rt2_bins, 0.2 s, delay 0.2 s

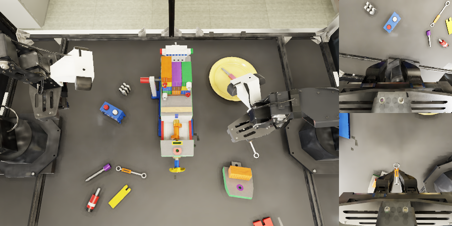R 11 -219 94, -3 -6 -100, 36 -93 5, 9. L 79 275 198, 1 0 -100, -98 -18 -1, 27. Camera -119 9 684, 32 0 -95, -1 -100 -1

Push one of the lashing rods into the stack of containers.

0 132 143 150 141 75 117 255 128 128 128 128 128 128 148
